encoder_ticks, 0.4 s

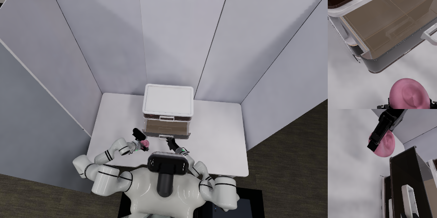R joints -7 117 -136 -92 -4 17 -54, 335 0 160, 67 53 -52, 61 1 79, 13. L joints -13 -91 129 113 -29 -66 -20, 285 165 138, 34 -22 -92, -55 -84 0, 55. Camera -93 18 1453, 46 2 -89, 10 -99 2
1964,3382,499,1004,2001,2246,1432,13,1896,1008,3521,3331,1722,1296,1816,55

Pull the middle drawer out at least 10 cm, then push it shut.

1940,3380,487,993,1991,2242,1427,0,1896,1008,3521,3331,1722,1296,1816,53
